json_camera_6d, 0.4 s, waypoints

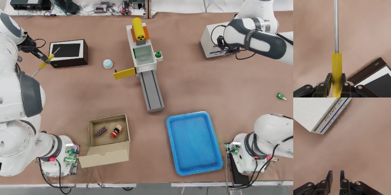R 416 -241 939, 1 35 94, 79 57 -22, 15. L -547 -203 951, 20 40 90, -81 -45 38, 18. Camera 1053, -1 -35 -94
{"right": {"position": [0.416, -0.241, 0.939], "rotation": [0.608, -0.745, 0.274, 0.794, 0.566, -0.221], "gripper": 0.015}, "left": {"position": [-0.547, -0.203, 0.951], "rotation": [-0.557, 0.797, -0.234, -0.807, -0.453, 0.379], "gripper": 0.018}}

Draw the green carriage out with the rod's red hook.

{"right": {"position": [0.416, -0.241, 0.939], "rotation": [0.608, -0.745, 0.274, 0.794, 0.566, -0.221], "gripper": 0.015}, "left": {"position": [-0.393, -0.181, 0.915], "rotation": [-0.886, 0.463, 0.012, -0.414, -0.803, 0.428], "gripper": 0.000}}
